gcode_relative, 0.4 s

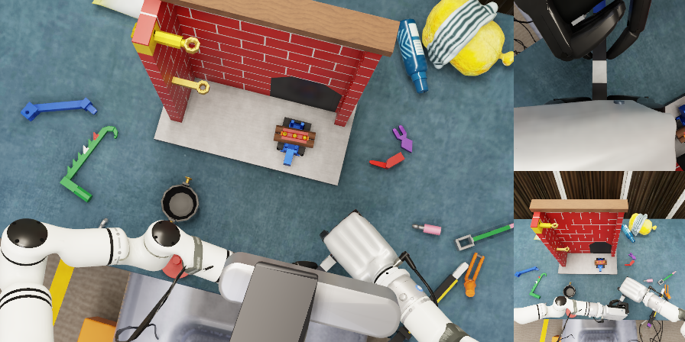R 302 -148 132, -5 10 -99, 55 84 5, 18, tips -13 79 127, -11 121 133, -17 90 80, -35 89 75, -54 94 72. L 260 -120 110, 55 -32 -77, -55 -84 -4, 16, tips 20 76 128, 23 115 133, 24 86 78, 40 87 71, 58 93 65. Camera 195 -17 1360, 17 4 -98, 21 -98 0

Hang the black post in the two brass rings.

T1 G91 G1 X0.0 Y0.0 Z0.0 A0.0 B0.0 C0.0 S14.3
T2 G91 G1 X0.0 Y0.0 Z0.0 A0.0 B0.0 C0.0 S0.0
